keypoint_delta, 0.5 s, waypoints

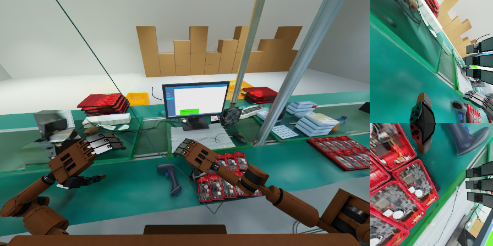R 31 638 386, 6 100 3, -1 3 -100, 114, tips -128 -31 147, -226 -162 111, -203 -194 107, -176 -221 94. L -427 556 355, 1 94 33, -1 -33 94, 121, tips -132 38 143, -217 178 106, -191 208 105, -162 233 93. Base. Camera 672, 0 61 79, 100 0 0

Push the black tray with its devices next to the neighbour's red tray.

R500505500500500501500499501t500500500i500500500m501500500r501500501 L500500500i500500500m500500500r500500500 B500500500
